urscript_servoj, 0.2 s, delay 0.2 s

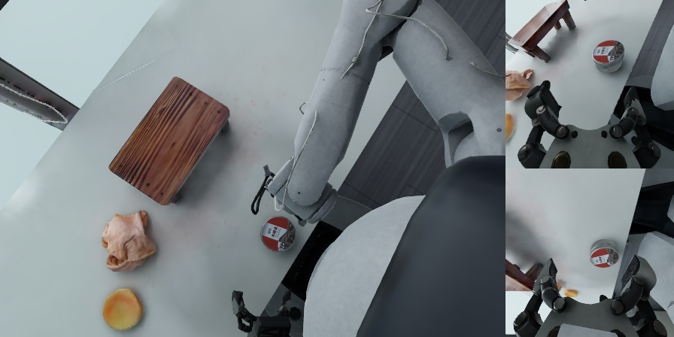R joints 2 -57 -22 -130 163 -20 -75, 201 -81 126, 0 -1 -100, -99 13 0, 120. L joints 99 -17 -22 -118 82 25 24, 141 132 94, 54 -76 -36, -84 -47 -26, 121. Camera 249 3 917, 8 -13 -99, -85 -53 0
servoj([0.0386, -0.9930, -0.3915, -2.2763, 2.8385, -0.3525, -1.3159]) # right
rq_move(1) # right
servoj([1.7236, -0.2916, -0.3844, -2.0636, 1.4325, 0.4281, 0.4155]) # left
rq_move(0) # left

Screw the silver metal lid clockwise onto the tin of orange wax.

halt
